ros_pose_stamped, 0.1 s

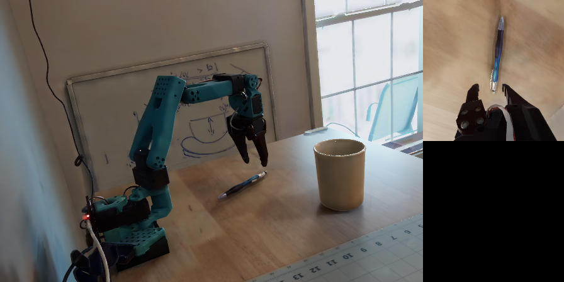R 244 76 52, 2 0 -100, -40 92 -1, 35. Camera -60 -521 324, 33 89 -32, 91 -39 -15
pose: {position: {x: 0.2437, y: 0.0756, z: 0.0520}, orientation: {x: -0.203, y: 0.979, z: -0.001, w: 0.010}}
gripper: {position: 0.0346}

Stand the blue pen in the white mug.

pose: {position: {x: 0.2453, y: 0.0787, z: 0.0458}, orientation: {x: -0.169, y: 0.986, z: -0.004, w: -0.007}}
gripper: {position: 0.0344}
